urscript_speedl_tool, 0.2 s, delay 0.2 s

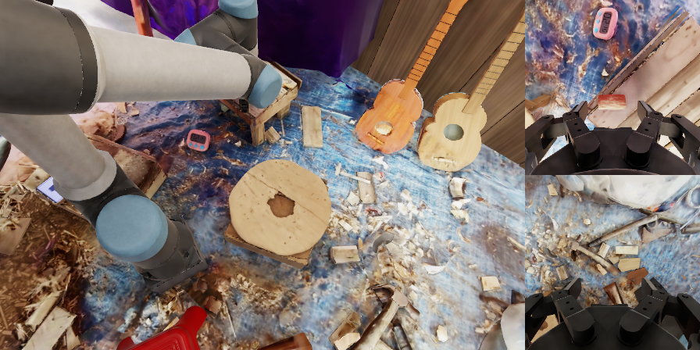R 299 442 -135, 2 100 -1, -20 -1 -98, 85. L -47 657 560, 0 100 0, -2 0 100, 70. Camera 864, 0 90 43, 100 -1 0

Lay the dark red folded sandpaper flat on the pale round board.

speedl(in_tool([0.000, 0.000, 0.000, 0.00, 0.00, 0.00]), a=5) # right
rq_move(0) # right
speedl(in_tool([-0.002, -0.001, 0.001, 0.00, 0.00, 0.00]), a=5) # left
rq_move(56) # left
